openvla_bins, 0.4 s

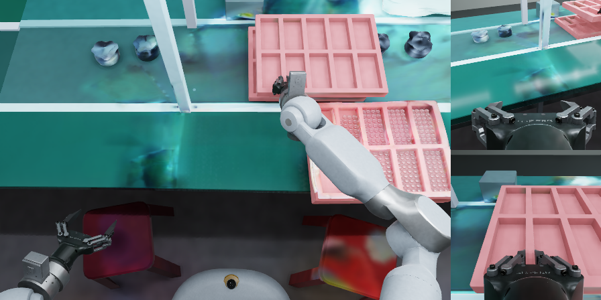R 188 -236 1041, 3 -52 85, 100 1 -3, 16. L -340 174 868, 22 -50 83, 96 26 -10, 102. Camera 1016, -3 -36 -93

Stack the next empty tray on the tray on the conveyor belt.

114 113 166 128 128 128 0 128 128 128 128 128 128 255
